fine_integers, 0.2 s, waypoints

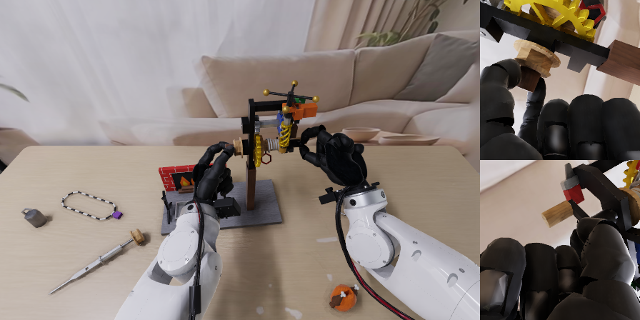R 580 -143 251, 41 91 0, -79 36 -50, 0, tips 1 -147 193, 15 -149 190, -4 -123 119, -5 -129 104, 21 -117 97. L 568 19 249, 54 -42 73, 82 9 -56, 16, tips -11 144 201, 7 162 189, -4 127 108, 4 136 94, 15 128 80. Camera 161 -10 622, 70 1 -72, 0 -100 -1
58005,-14272,25073,-11777,10735,4905,0,141,-14677,19302,1454,-14935,19048,-380,-12346,11949,-464,-12857,10383,2063,-11742,9659,56785,1904,24931,-1224,8293,-15298,1638,-1062,14426,20123,712,16239,18864,-392,12726,10752,440,13589,9395,1484,12793,8016

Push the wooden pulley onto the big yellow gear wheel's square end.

57761,-13592,25046,-11832,10687,4972,0,143,-14659,19315,1454,-14935,19048,-382,-12346,11947,-478,-12872,10375,2054,-11748,9647,56789,1749,24924,-1223,8292,-15297,0,-1095,14411,20131,687,16291,18899,-393,12726,10751,440,13589,9395,1483,12794,8016
